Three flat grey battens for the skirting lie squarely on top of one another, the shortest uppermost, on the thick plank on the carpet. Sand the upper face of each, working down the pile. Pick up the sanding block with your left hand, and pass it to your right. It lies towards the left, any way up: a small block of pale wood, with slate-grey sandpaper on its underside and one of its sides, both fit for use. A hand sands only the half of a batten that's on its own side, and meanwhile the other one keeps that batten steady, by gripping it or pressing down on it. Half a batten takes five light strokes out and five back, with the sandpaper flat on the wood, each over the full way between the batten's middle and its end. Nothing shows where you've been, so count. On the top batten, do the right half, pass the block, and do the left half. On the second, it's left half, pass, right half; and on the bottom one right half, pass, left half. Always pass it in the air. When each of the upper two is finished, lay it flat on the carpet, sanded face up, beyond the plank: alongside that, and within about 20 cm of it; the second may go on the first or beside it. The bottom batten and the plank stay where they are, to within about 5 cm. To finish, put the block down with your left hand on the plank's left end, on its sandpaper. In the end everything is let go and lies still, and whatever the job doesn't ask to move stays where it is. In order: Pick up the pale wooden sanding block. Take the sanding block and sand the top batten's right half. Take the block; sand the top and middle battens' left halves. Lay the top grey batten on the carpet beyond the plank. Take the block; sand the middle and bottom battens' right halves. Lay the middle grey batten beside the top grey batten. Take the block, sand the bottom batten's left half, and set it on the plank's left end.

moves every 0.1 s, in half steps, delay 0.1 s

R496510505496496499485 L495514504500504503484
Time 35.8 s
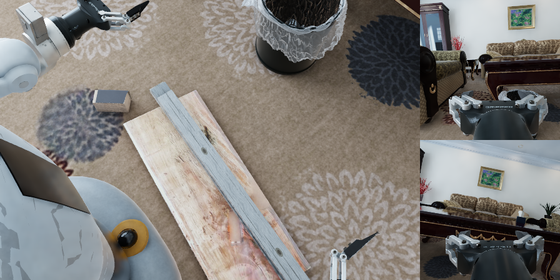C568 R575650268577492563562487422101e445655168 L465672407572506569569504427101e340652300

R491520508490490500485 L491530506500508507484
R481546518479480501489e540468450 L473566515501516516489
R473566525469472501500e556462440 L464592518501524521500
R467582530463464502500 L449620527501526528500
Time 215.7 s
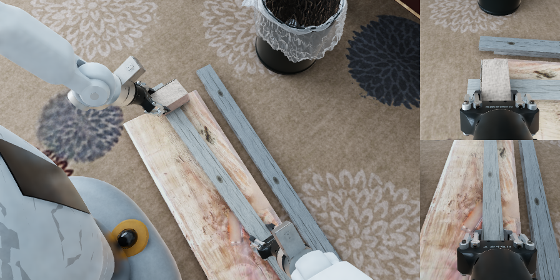C568 R533772297472585544584501554048e558624236 L473768383543586526555497416059e381636379

L574500383498536499500
L572500386498530499500
L574500383498524499500
L572500386498518499500
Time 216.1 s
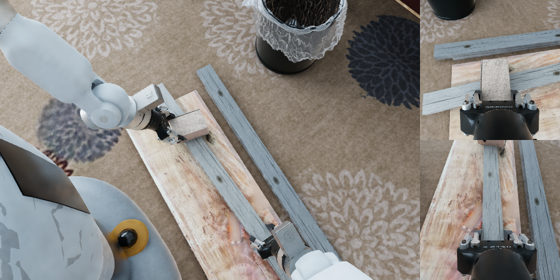C568 R533772297472585544584501554048e558624236 L488768361548586515534497406059e390642378

L575500381498510499500
L574500383
L575500379
L571502383498496499500
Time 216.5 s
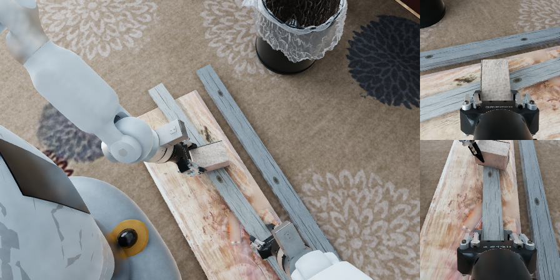C568 R533772297472585544584501554048e558624236 L503768338550586512528497404059e404653373

L554502406500494500500
L537500425499494502500
L518494466
L508486486
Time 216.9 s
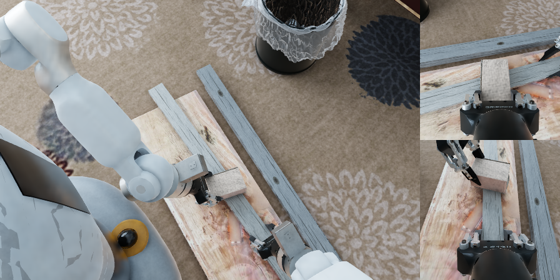C568 R533772297472585544584501554048e558624236 L512768321548586514532497405059e415662364

L502490501
L504494501
hold
hold
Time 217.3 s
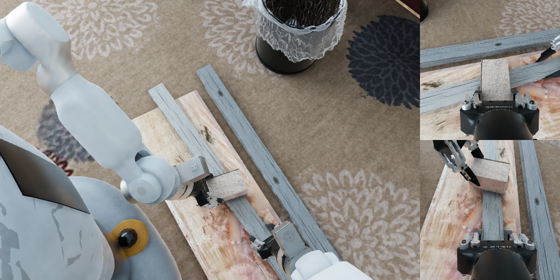C568 R533772297472585544584501554048e558624236 L513766320548586514532497405059e415662364

L504498498
L504498498
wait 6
L499486502500500500490
L499472502
R500500500500500500528 L472466527501522498490
R500500500500500500528 L444470550501544498490
R500500500500500500524 L413490582503556502490
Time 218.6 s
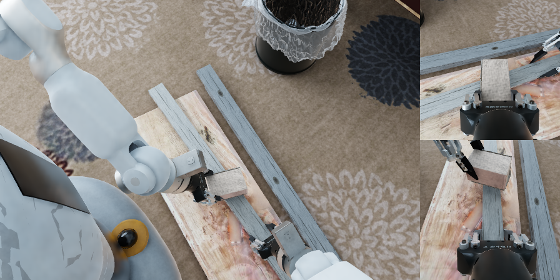C568 R533772297472585544584500554058e558624236 L510761322551586508521497402059e411656370

R500500500500500500508 L408498581502564501490
R500486500 L401504590503564500490
R500472500 L399506594503564502490
R505436496 L399508596505564504490
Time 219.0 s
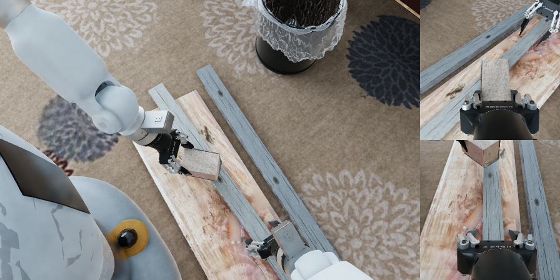C568 R533771297472585544585501553074e559622235 L492760337549585484473497404059e397634384

R507408490 L405506599504562501490
R519394475 L401508600504562501490
R526396457 L398510601503564502490
R530414447 L410520592505556504490
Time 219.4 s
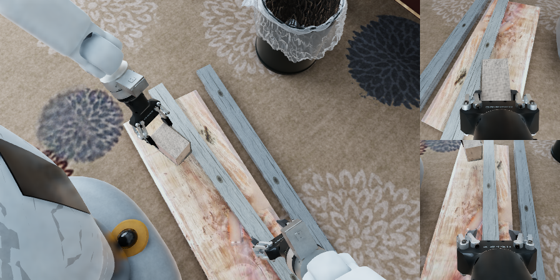C568 R536753293472586544585500553074e563608228 L472760353537585462431498428058e392622387

R527428455 L422530586506548502490
R517452471 L454546548502528501490
R512470481 L481562525503506502490
R502486491 L492548501
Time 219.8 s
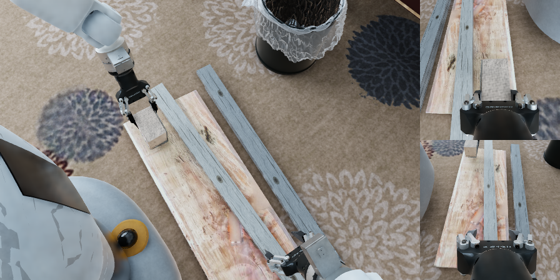C568 R541741285472586544585500553074e564596217 L460766366525586456413499450058e396622388

R501494496 L490528500
L495514504
L497508500
L496504499
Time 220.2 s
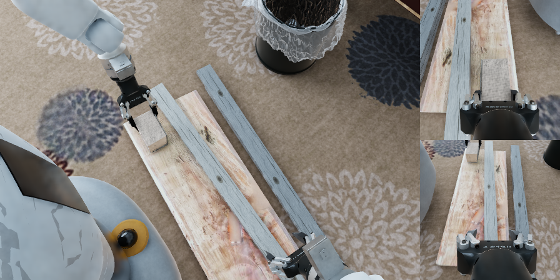C568 R542740285472586544585500553074e563595216 L459772366524587456413499450058e399626387

L496502499
L496502499
L496502499
L496502499
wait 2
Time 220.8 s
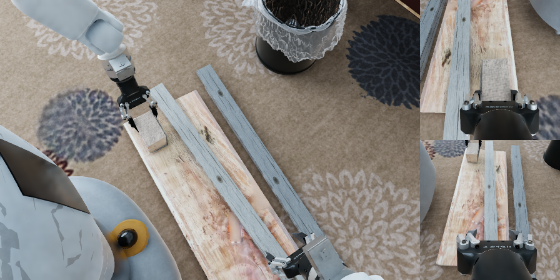C568 R542740285472585544585500553074e563594216 L459772366524586456413499450058e399627387

hold
L500500500500500500524
L500500500500500500524
L500500500500500500518
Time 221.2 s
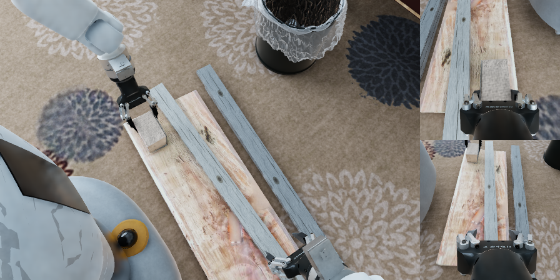C568 R542740285472585544585500553074e563594216 L459772366524586456413499450069e399627387

L500500500500500500505
hold
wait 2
L498484503
L496468505
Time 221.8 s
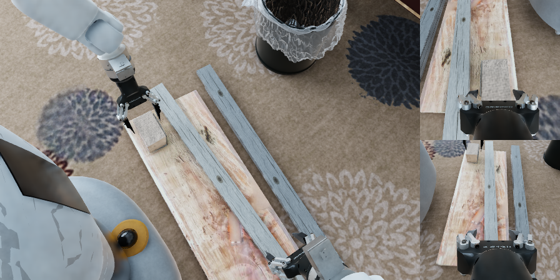C568 R542740285472585544585500553074e563594216 L459772366524586456413499450081e398625387

L496428509
L494394508
L500388507
L500398503
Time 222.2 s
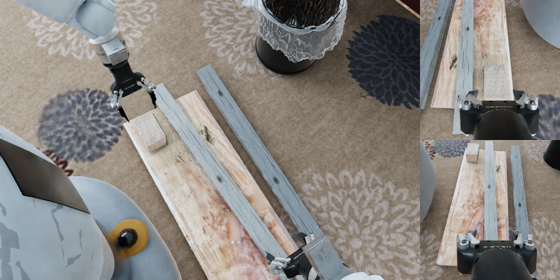C568 R542740285472585544585500553074e563594216 L457756369524587456414499449081e390616388

L502430501
L503456502
L501480498
L503492500
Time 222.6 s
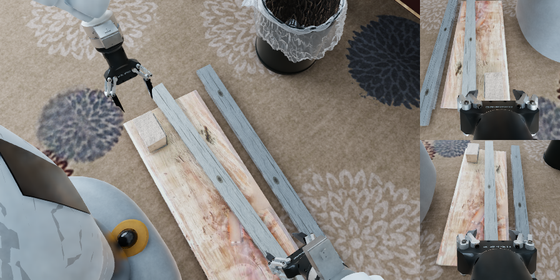C568 R542740285472585544585500553074e563594216 L457744369524586456414499450081e381609388

hold
hold
hold
hold
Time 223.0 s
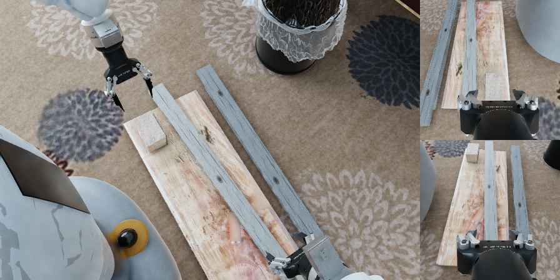C568 R542740285472585544585500553074e563594216 L457743369524586456414499450081e381609388

hold
hold
hold
hold
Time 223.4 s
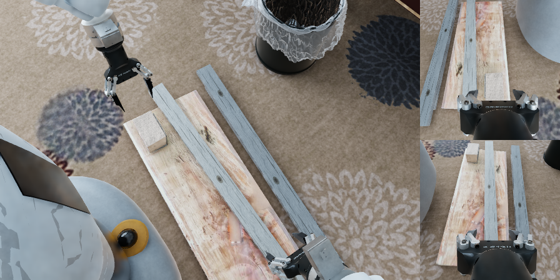C568 R542740285472585544585500553074e563594216 L457743369524586456413499450081e381609388

hold
hold
hold
hold
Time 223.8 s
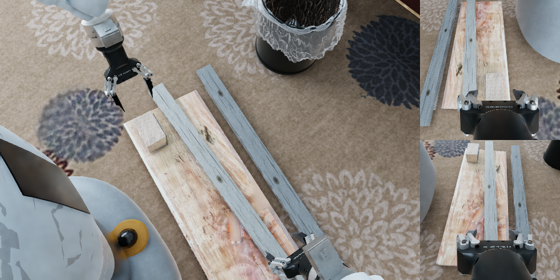C568 R542740285472585544585500553074e563594216 L457743369524586456413499450081e381609388

done
